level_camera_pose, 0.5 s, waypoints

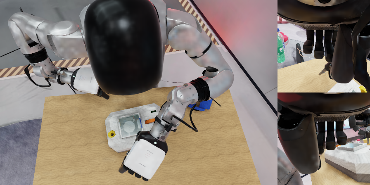R -95 621 298, 58 80 17, 81 -54 -24, 26, tips 5 93 209, -10 166 199, -14 78 131, -32 80 122, -51 87 115. L -27 596 31, -49 82 29, 57 4 82, 17, tips -58 -98 195, -70 -161 185, -50 -79 119, -66 -79 108, -83 -84 96. Camera 895, 0 92 40, 100 0 0
R476655324558580517581446476026t500500500i500500500m500500500r500500500l500500500 L493649258451582529557504582017t500500500i500500500m500500500r500500500l500500500

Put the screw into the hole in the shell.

R476655324558580517581446476030 L476645272424548544550500587000
